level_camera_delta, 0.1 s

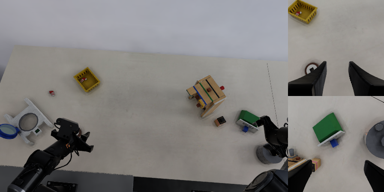R 489 833 179, -4 95 30, 41 29 -87, 95. L -242 805 179, 24 79 57, 92 0 -38, 39. Camera 966, 0 92 39, 100 0 0

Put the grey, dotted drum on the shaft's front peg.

R532513471494460484501 L500500500500500500499
